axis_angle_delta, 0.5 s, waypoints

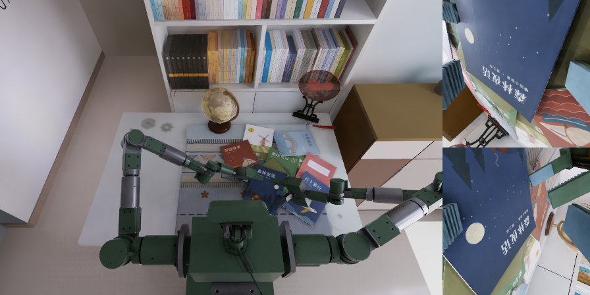R 336 -222 72, 47 71 -53, 29 44 85, 86. L 388 -116 58, 12 -69 -71, 29 71 -64, 86. Camera -191 36 1191, 56 1 -83, 0 -100 -1

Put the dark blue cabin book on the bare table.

right position: 0.0 0.1 -0.1; rotation: 0.19 -0.87 0.46 0.3; gripper: 8.6
left position: -0.1 -0.1 -0.2; rotation: -0.47 -0.66 -0.59 0.2
